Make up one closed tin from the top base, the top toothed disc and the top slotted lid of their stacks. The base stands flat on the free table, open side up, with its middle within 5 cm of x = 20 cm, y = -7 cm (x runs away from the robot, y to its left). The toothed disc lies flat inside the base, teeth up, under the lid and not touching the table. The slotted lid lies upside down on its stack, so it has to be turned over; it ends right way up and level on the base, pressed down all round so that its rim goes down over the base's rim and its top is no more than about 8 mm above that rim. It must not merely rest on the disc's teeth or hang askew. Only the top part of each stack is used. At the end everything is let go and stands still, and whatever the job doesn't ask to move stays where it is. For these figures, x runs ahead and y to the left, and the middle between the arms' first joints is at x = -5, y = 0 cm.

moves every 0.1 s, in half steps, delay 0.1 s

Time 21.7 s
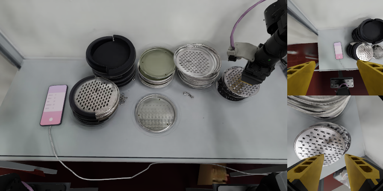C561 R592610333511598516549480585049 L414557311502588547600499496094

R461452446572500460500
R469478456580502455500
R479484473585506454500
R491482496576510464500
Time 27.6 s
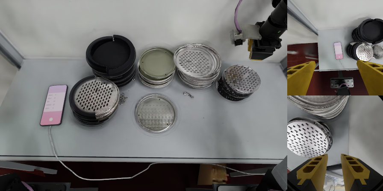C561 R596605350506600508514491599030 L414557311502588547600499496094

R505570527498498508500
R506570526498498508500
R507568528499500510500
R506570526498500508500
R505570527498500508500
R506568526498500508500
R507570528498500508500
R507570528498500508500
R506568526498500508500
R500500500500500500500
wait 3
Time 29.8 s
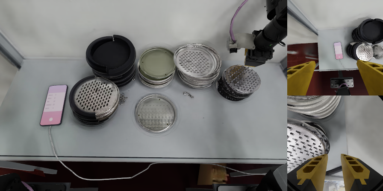C561 R597611351509597522520476595030 L414557311502588547600499496094

R499502505508504505500
R496504498503502505500
R495502496501500506500
R494504494500500507500
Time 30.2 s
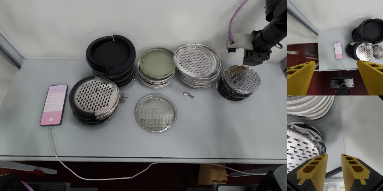C561 R597613353509596527522471593030 L414557311502588547600499496094

R495502491500500507500
R495500491499500505500
R496498489497500507500
R497494490497500507500
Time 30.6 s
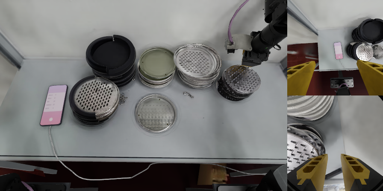C561 R597614354509596528522470593030 L414557311502588547600499496094

R496494489497500507500
R497494488496500505500
R496494489
R496494489
R497494488
R496494489
R496494489
R496494489
R497494488
R493490481
R492486475
R490484467
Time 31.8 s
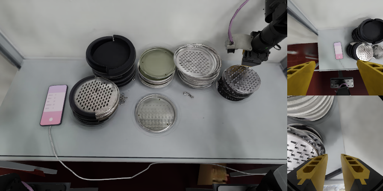C561 R597614353508596528522470593030 L414557311502588547600499496094

R486486462
R487490470
R486494473
R488496477
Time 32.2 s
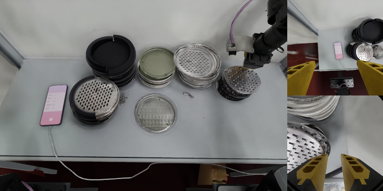C561 R596613350508596528523471593030 L414557311502588547600499496094

R488498472
R485498471
R485498471
R486498476
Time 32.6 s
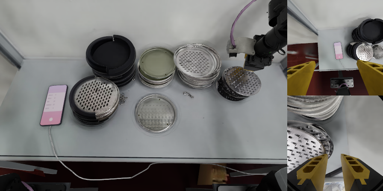C561 R596612347508596528523471593030 L414557311502588547600499496094

R487498482
R487498487
R488500488
R488500488
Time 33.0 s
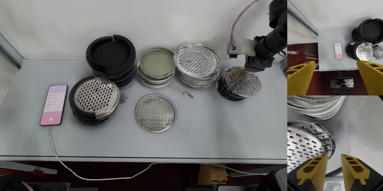C561 R596612346508596528524471593030 L414557311502588547600499496094

R488500488
R488500488
R488500488
R488500488
R490498492
R492498495
R495498496
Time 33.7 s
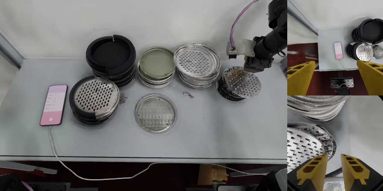C561 R595612345507596528523471593030 L414557311502588547600499496094

R495498496
R496498498
R496498498
R498498497
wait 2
R499498498500500500519
R499498498500500500519
R499500498500500500511
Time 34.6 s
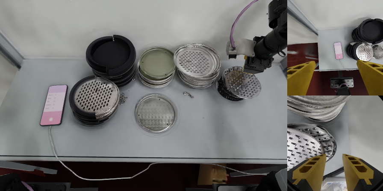C561 R595612345507596528523471593043 L414557311502588547600499496094

R499504498
R499504498
R499504498
R498488497
R498470497
